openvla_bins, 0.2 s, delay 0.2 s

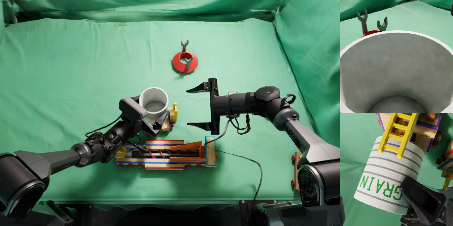R 66 -16 761, -86 5 51, 2 100 -7, 90. L -50 -23 797, 60 -58 55, 78 58 -23, 88. Camera 851, 1 -38 -92

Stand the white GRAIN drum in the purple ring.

128 128 128 128 128 128 229 128 129 130 128 128 128 120
